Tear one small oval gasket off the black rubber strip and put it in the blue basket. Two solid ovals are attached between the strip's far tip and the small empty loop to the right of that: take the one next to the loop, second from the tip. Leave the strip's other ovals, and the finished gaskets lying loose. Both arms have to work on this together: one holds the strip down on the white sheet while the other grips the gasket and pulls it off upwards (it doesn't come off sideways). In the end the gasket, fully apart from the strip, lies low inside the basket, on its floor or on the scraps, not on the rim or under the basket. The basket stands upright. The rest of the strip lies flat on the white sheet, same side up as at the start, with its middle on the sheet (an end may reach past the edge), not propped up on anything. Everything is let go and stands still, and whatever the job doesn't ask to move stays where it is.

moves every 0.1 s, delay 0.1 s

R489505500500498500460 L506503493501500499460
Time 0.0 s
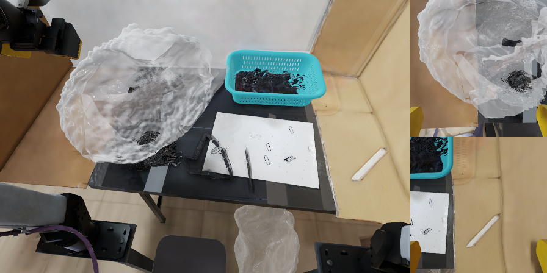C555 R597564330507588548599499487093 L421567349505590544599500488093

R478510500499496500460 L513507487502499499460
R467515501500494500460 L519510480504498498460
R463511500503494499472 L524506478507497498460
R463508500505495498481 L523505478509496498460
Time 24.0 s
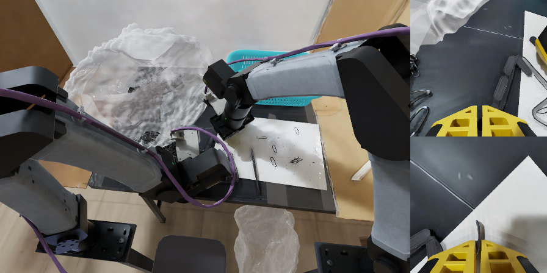C555 R508640350486596523583499555001 L488637331509562578598482503000

R497504495497501499500 L498502499
R497504495497501499500 L498503499
R497504495497501499500 L498503499
R497504494497501499500 L498502499
R497504495497501499500 L498503499
R497504494497501499500 L498503499
R497503495497501499500 L498503498
R497504495497501499500 L498502498
R497504495497501499500 L498502499
R497504494497501499500 L498503499
R497504495497501499500 L498503499
R497504495497501499500 L499501499
R497504495497501499500 L500499500
R497504494497501499500 L500497500
R497504494497501499500 L500495500
R496504495497501499500 L500495499
R495504495497501499500 L500495499
R493503496497501499500 L500495500
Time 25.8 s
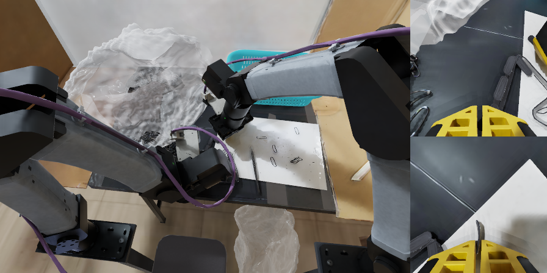C555 R508640350486596523583499555001 L488637331509562578598482503000

R492504496497501498500 L500496500
R492504495497501498500 L500496500
R493504494496501498500 L501496500
R496504493496502498500 L501495500
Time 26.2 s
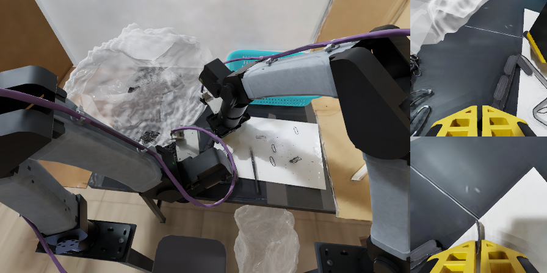C555 R506640351485596524583499556001 L487637331509563577599483503000

R498504492496502498500 L502495500
R499504492496502498500 L503496501
R499504492496501498500 L504496502
R499504491496501498500 L504496502
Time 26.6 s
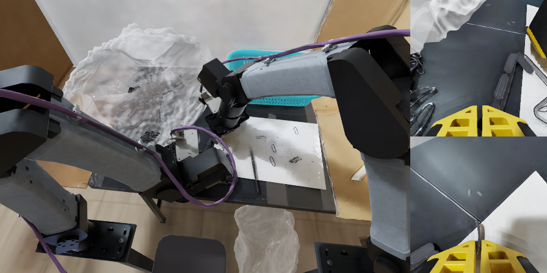C555 R505640351485596524583499556001 L487637330508565576599485502000

R499504492496501498500 L504496502
R500504492497501498500 L504496502
R500504492497501498500 L504496502
R500504492497501498500 L504496502
R500504492497501498500 L504496502
R500504492497501498500 L504496502
R500504492497501498500 L504496502
R500504492497500498500 L504496502
R500504492497500498500 L505497502
R500504492497500498500 L506497502
R500504492497500498500 L508498502
R500504492497500498500 L510498502
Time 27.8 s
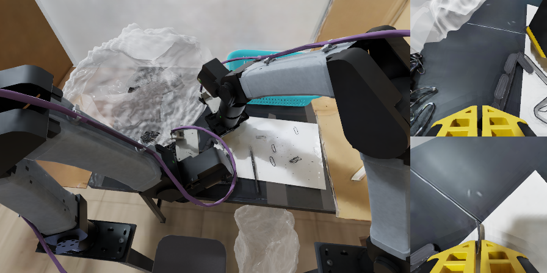C555 R505640351485596523584499555001 L487637330507565576599486502000

R500504492497500498500 L511498503502499497500
R500504492497500498500 L512499503502499497500
R500504492497500498500 L512499503502499498500
R500504492497500498500 L512499503503499498500
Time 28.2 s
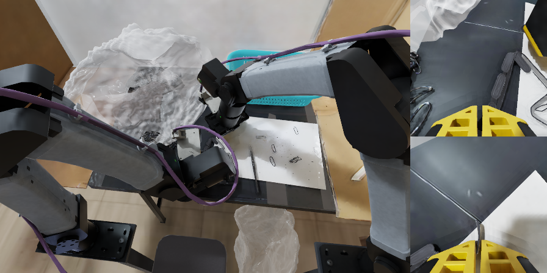C555 R505640351485596523584499555001 L487637330508566575599486502000

R500504492497500498500 L511499503503499498500
R500504492497500498500 L508499503503499498500
R500504492497500498500 L507498503503499497500
R500504492497500498500 L507498503503499497500
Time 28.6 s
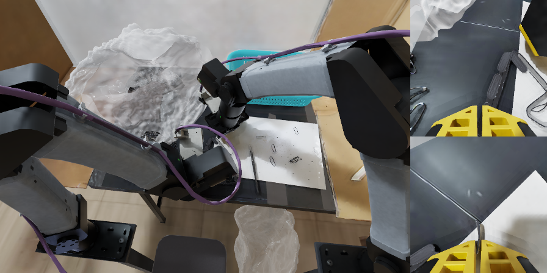C555 R505640351485596523584499555001 L489637330507566575599487502000

R500504492497500498500 L507498503503499497500
R500504492497500498500 L507498503503499497500
R500504492497500498500 L506498502503499497500
R500504492497500498500 L506498502502499497500
R500504492497500498500 L505498502501499497500
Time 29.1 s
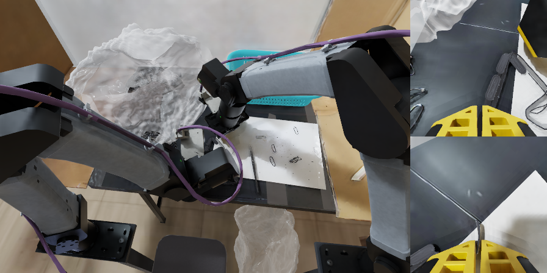C555 R505640351485596523584499555001 L489637330507565576599487502000

R500504492497500498500 L504498501
R500504492497500498500 L502499500
R500504492497500498500
R500504492497500498500
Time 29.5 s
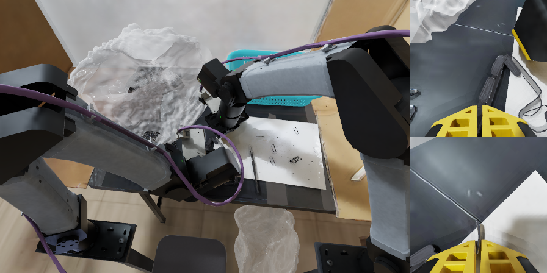C555 R505640351485596523584499555001 L491637331508564577599484503000

R500504492497500498500
R500502494497500498500
R500500496497500498500
R500497497497500498500
R499495499497500498500
R499493499497500498500
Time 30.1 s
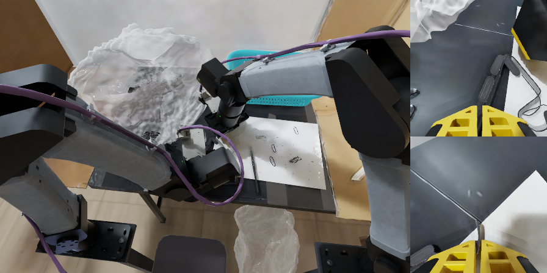C555 R505640351486596523584499555001 L491637331508564577599484503000

R500490499
R500487499
R500484499
R499484500
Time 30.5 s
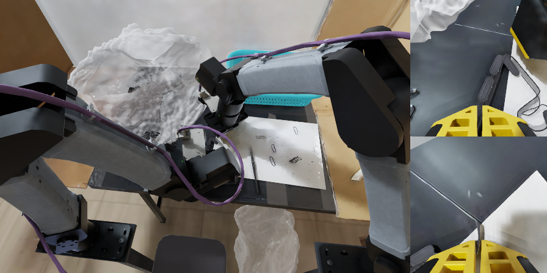C555 R505640351487597521584499555001 L491637331508564577599484503000

R499484500
R498484500
R498484501
R498485501
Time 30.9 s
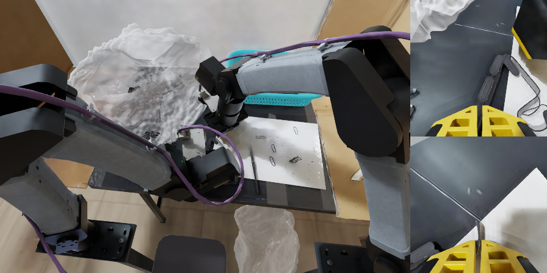C555 R505639351488597520584499555001 L491637331508564577599484503000

R498489501
R499491500
R499491501
R498492502
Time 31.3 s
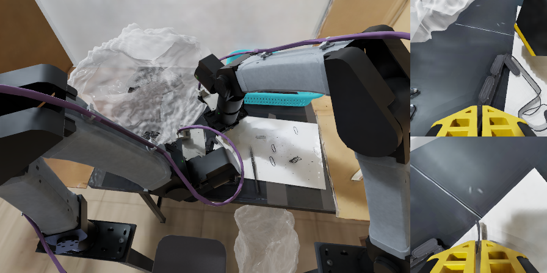C555 R505638351489598519583499555001 L491637331508564577599484503000

R498492502502501502500
R498492503502501502500
R498492503502501502500
R498492503502500502500
R498493502
R499494502
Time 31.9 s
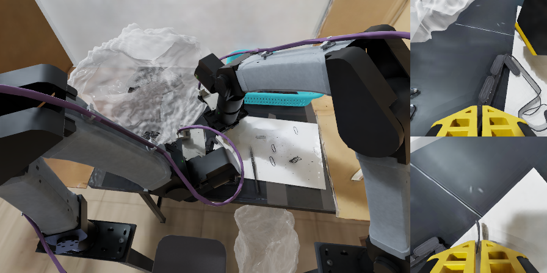C555 R505637351488597519584499555001 L491637331508564577599484503000

R500498501
hold
R501502500
R501502500
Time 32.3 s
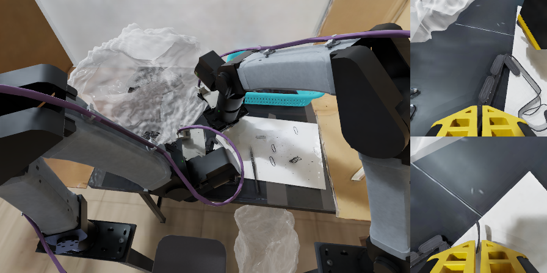C555 R505635351487597520584500555001 L491637331508564577599484503000

R501502500
hold
R501502500
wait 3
R505495503
R509487507
R516474513
R523461520
R532454526
R537452526
R538461522
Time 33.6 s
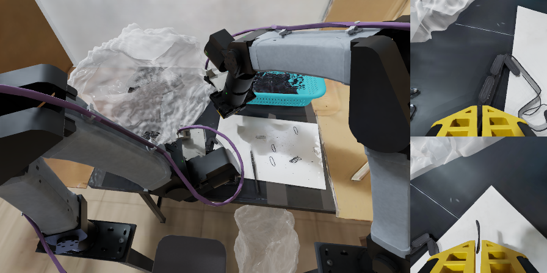C555 R509627358486597522584500554001 L491637331508564577599484503000

R537471518497497498500
R532481511496497497500
R532489513496496497500
R533496516496496497500
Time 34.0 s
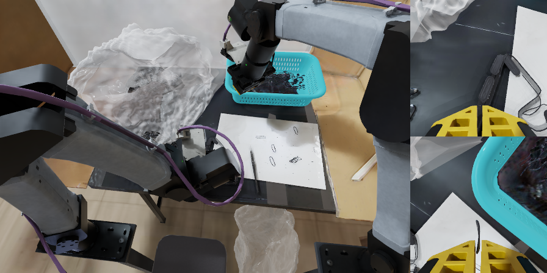C555 R520614367485596524585500552001 L491637331508564577599484503000

R531501517495497498500
R533511519494497497500
R533522520493497497500
R530529517492496497500
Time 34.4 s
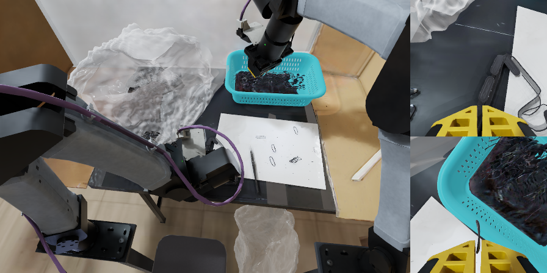C555 R531606375485595527585499552001 L491637331508564577599484503000

R531532518492497497500
R531532521493497497500
R528530520494497498500
R528536520493496498500
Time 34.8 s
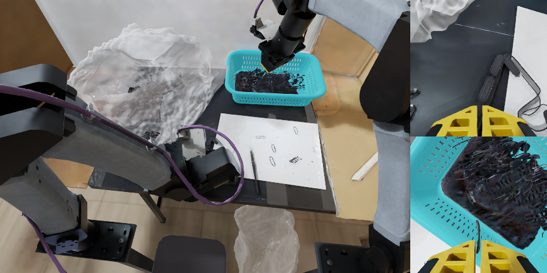C555 R541609383486596526585498552001 L491637331508564577599484503000

R528541518493496499500
R525542516493497499500
R521546512493497499500
R515544511495497499500
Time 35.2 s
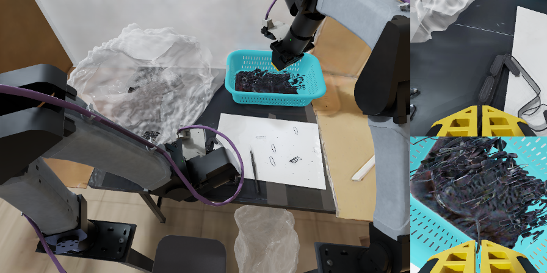C555 R550615389487596524585499553001 L491637331508564577599484503000

R511541510496497500500
R508538511497497500500
R507537510497498500500
R506537508497498500500
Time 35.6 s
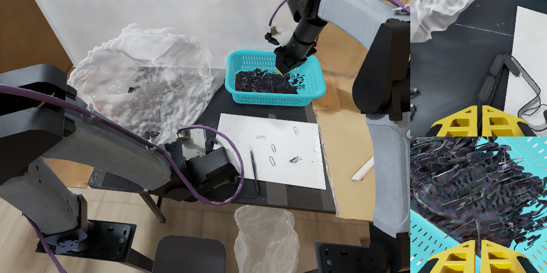C555 R554621391487597522584499554001 L491637331508564577599484503000

R505534507
R504533507
R504536504497499500500
R504539503495499500500
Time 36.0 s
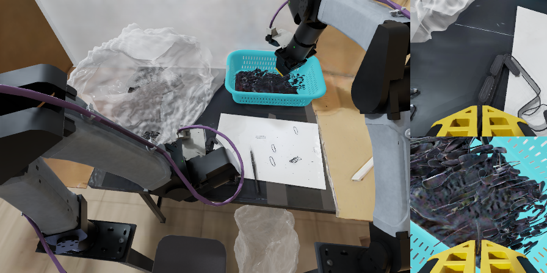C555 R555623393487596524584498554001 L491637331508564577599484503000

R504541501495499500500
R504537500495499500500
R504533500495499500500
R503530500495499500500
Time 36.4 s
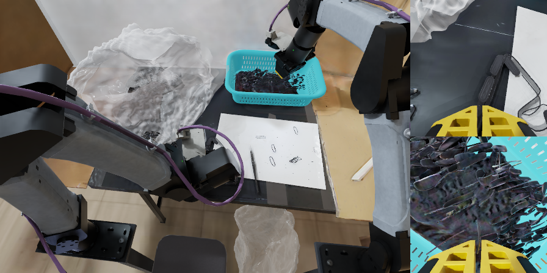C555 R555625393487596523584498555001 L491637331508564577599484503000

R503530500495499500500
R503530500495499500500
R503529500496499500500
R502524500496500500500
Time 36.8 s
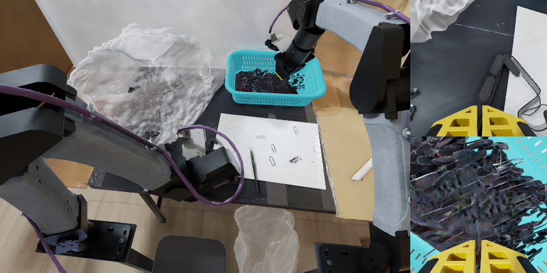C555 R555628393487597522584499555001 L491637331508564577599484503000

R501515500
R500506499
hold
hold
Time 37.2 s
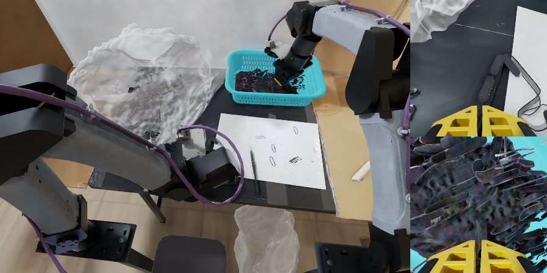C555 R556633393487597519584501555001 L491637331508564577599484503000

hold
hold
hold
R500499499500500500540 L500498500
R500499499500500500540 L500496500
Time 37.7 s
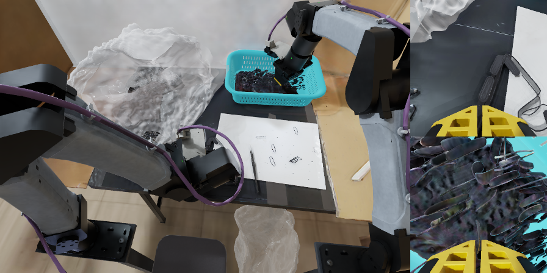C555 R556633393486597519584501555001 L491637331508564577599484503000

R500499499500500500524 L500492500
R500498500 L501490501
R500487500 L500479497
R500477500 L499469494
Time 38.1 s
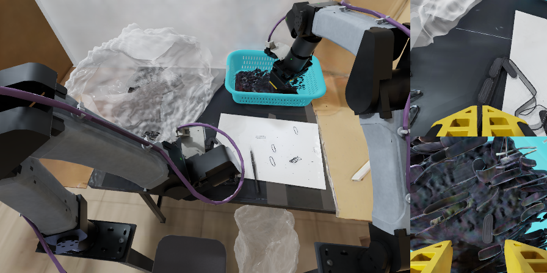C555 R556634393487597519584501555039 L491634331508564577599484503000

R501457496 L495464482
R502440492 L491465470
R502447487 L488480471500499503500
R503460483 L484492480500498505500
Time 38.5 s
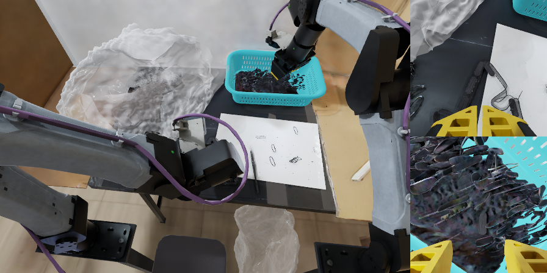C555 R556624395486596522584499555039 L493622325513564576598479500000

R504473481496500500500 L484499490501496506500
R503474483 L487498493502497504500
R503470488 L492496494503497502500
R503467490 L494494495503498501500
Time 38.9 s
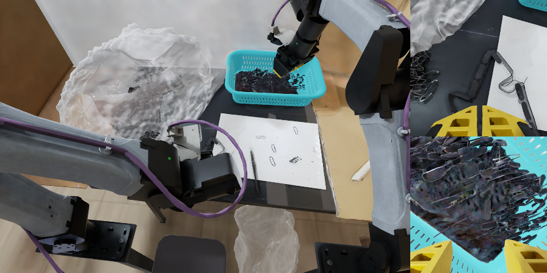C555 R556621392486597518584502555039 L489621320510566575599483501000

R503464491 L495494495503498501500
R502462492504500500500 L496494496503498501500
R502463494504500500500 L497494498503498501500
R502465495504500500500 L497495500503498501500
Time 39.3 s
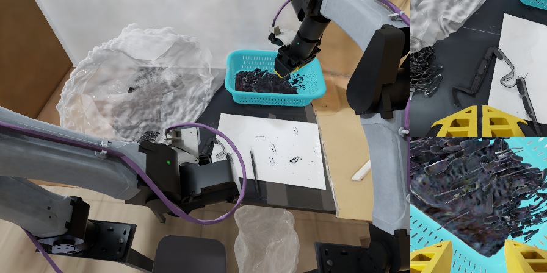C555 R557620390486598516584503555039 L489621318510566575599483502000

R501468495504500500500 L497496501503498501500
R501471495504500500500 L497497502503499501500
R502472495504500500500 L498497502504499501500
R502472495503500500500 L498497502504499501500
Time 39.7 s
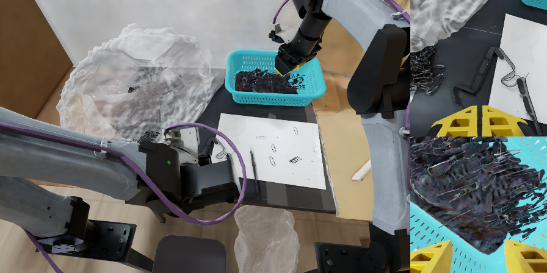C555 R557618390486598517584502555039 L488620318509566575599483503000

R501476495 L499497501503499501500
R501485496 L499499501
R501495498
hold
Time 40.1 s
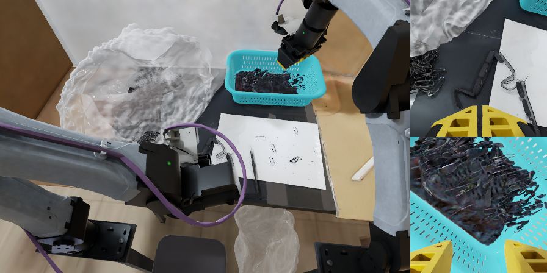C555 R557612389486597520584501555039 L488619318508564577599483503000

hold
R501501502
R500501502
R500501502
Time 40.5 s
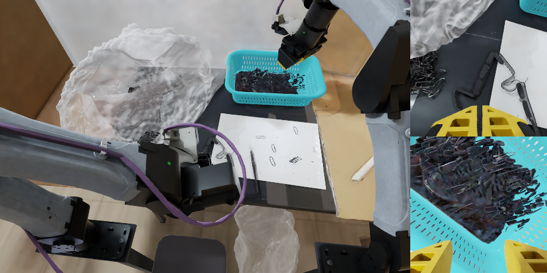C555 R557611389486597519584501555039 L488619318508563577599483503000

R501502501
R501503501
R500503501
R500503501
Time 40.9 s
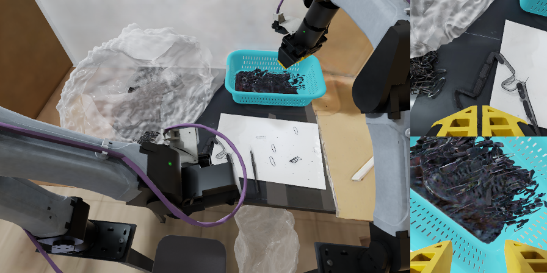C555 R557611389486597520584501555039 L488619318508563577599484503000

R500503501
R501503501
R502502489499503500500
R503501477498506501500
R505499464498510501500
R504488465503513502500
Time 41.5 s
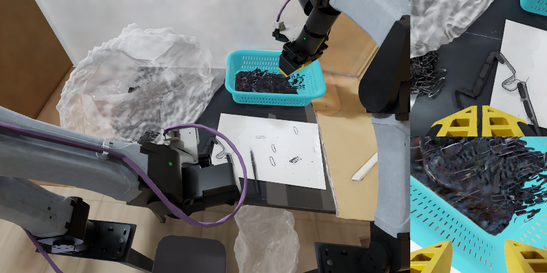C555 R558615382487598513584504554039 L488619318508563577599484503000

R504484467505515502500
R502487481506512502500
R503494480504513502500
R503502475502514501500
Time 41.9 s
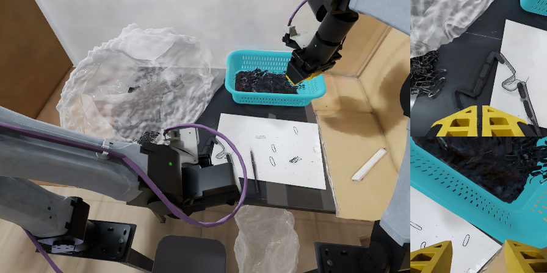C555 R559610369487598514589506544039 L488619318508563577599484503000

R504505463500515501500
R503500474501512501500
R503497476503513501500
R503501473502513501500
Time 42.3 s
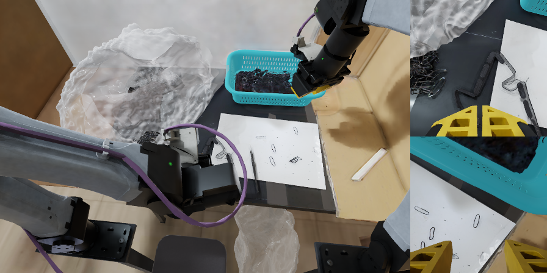C555 R560611358487598513594508534039 L488619318508563577599484503000

R504507461500515501500
R503504472500512501500
R503504474501513501500
R504507472501513501500
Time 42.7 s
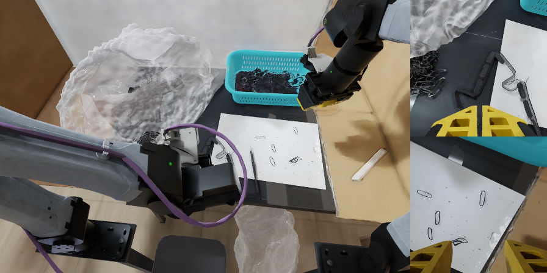C555 R562611347487598513597510523039 L488619318508563577599484503000

R505513460499515501500
R504509470500512500500
R503510474501512500500
R504515473500513500500
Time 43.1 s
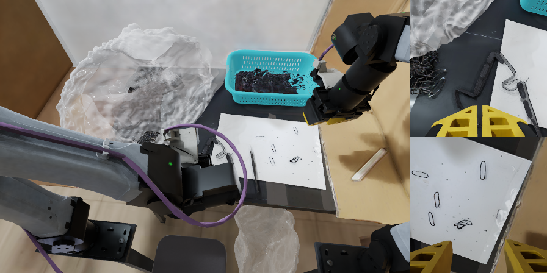C555 R563613336487598512598511513039 L488619318508563577599484503000

R506521464498515500500
R505516472499512500500
R504518477500512500500
R504522481500512500500
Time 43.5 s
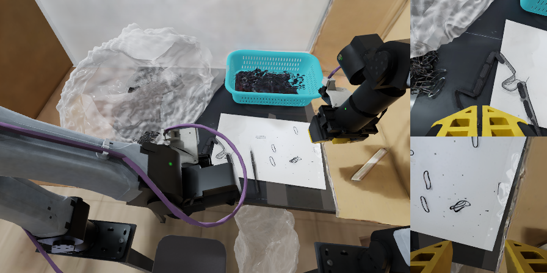C555 R564617325487599511599513502039 L488619318508563577599484503000

R504526478499512500500
R504522481500511500500
R503517487501510500500
R502515492502508500500
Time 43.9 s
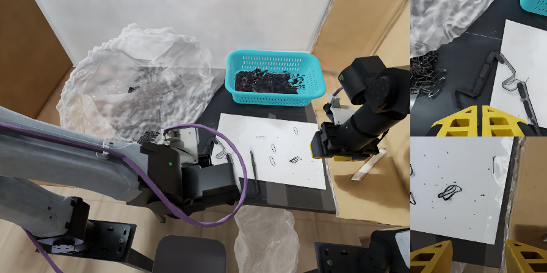C555 R565624317487599510599514492039 L488619318508563577599484503000

R502516495501507500500
R502515496501506499500
R502514496501506499500
R501513496501505499500
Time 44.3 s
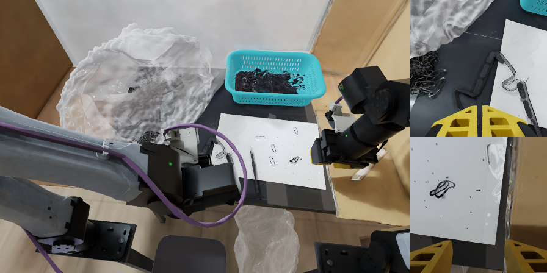C555 R565627315487599510598514488039 L488619318508563577599484503000

R502513496501505499500
R502513496500505499500
R502511497501504499500
R502508498501503499500
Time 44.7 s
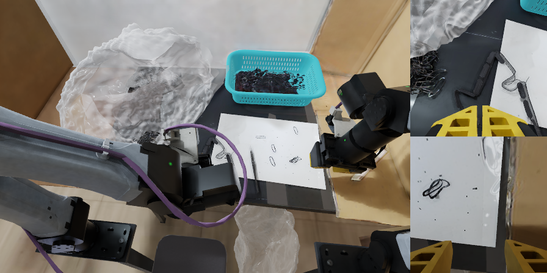C555 R565629314487599510598514484039 L488619318508563577599484503000

R502507499
R501506499
R501506498
R501506498
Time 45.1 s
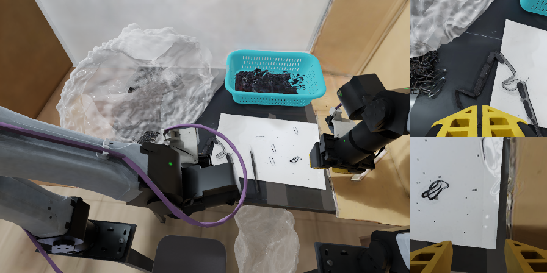C555 R565630314487599511598515483039 L488620318508564577599484503000

R502504498
R502502500
hold
hold
